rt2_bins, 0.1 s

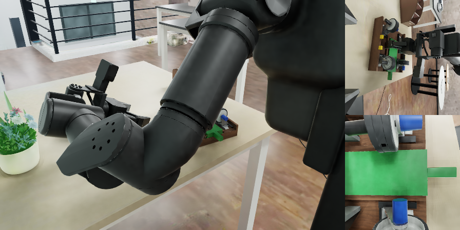R 348 -18 29, 0 1 -100, 19 98 1, 97. L 309 253 161, 0 -90 -43, -100 0 0, 97. Camera -322 627 551, 69 -54 -47, -62 -79 0

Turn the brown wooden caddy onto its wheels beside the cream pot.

0 128 128 128 128 128 128 31 128 128 128 128 128 128 23
